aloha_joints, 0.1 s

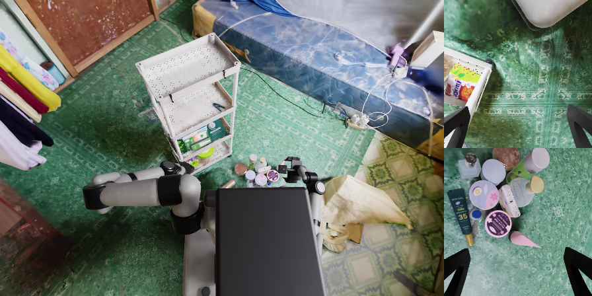R joints 41 32 36 -126 -28 -21 -71, 333 -302 283, 41 39 -82, 91 -9 41, 89. L joints -53 83 -91 -131 -34 14 -52, 246 241 358, 1 3 -100, -83 55 1, 89. Camera -161 43 1494, 46 0 -89, 0 -100 0
[-0.931, 1.456, -1.581, -2.278, -0.601, 0.246, -0.903, 0.99, 0.722, 0.560, 0.626, -2.194, -0.487, -0.360, -1.236, 0.99]

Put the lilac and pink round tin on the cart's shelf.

[-0.931, 1.456, -1.581, -2.278, -0.601, 0.246, -0.903, 0.99, 0.712, 0.512, 0.569, -2.144, -0.518, -0.292, -1.205, 0.99]
